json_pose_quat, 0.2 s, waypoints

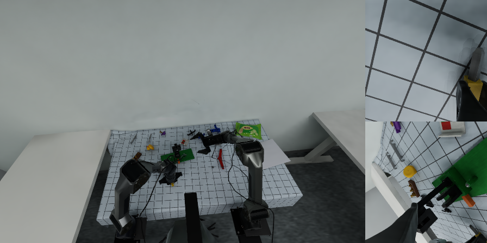R 421 -83 129, 16 79 -59, -56 -43 -71, 100. L 221 91 24, 0 1 -100, 33 -94 -1, 14. Camera -113 7 984, 66 -1 -75, -5 -100 -3
{"right": {"position": [0.421, -0.083, 0.129], "rotation": [0.447, -0.842, 0.296, 0.065], "gripper": 0.100}, "left": {"position": [0.221, 0.091, 0.024], "rotation": [0.004, -0.986, -0.169, 0.000], "gripper": 0.014}}

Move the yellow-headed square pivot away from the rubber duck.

{"right": {"rotation": [0.447, -0.842, 0.295, 0.064]}, "left": {"position": [0.222, 0.087, 0.019], "rotation": [0.002, -0.985, -0.171, -0.001], "gripper": 0.000}}
